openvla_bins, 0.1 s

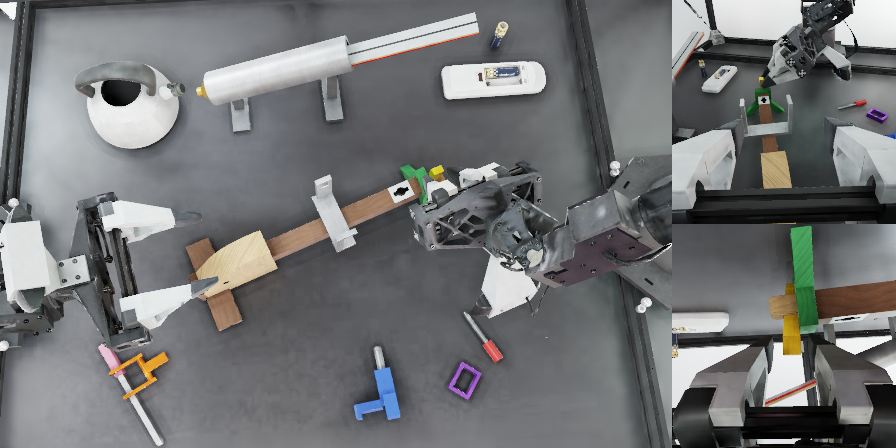R 132 -57 749, -35 -46 82, -91 36 -19, 28. L -140 27 607, 95 -25 20, 29 92 -26, 62. Camera 782, 0 -26 -97

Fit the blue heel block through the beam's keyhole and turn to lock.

132 132 116 127 126 125 116 128 128 128 128 128 128 255
